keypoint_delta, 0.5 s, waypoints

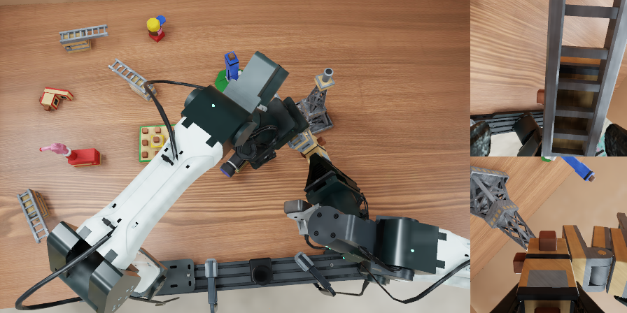R 155 673 203, -20 39 90, -69 -71 16, 31. L 91 642 238, 57 82 10, 70 -54 46, 68. Camera 883, -1 95 31, 100 1 0

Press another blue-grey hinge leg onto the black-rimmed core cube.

R500500500489489502510511497 L331515442452517560437505571
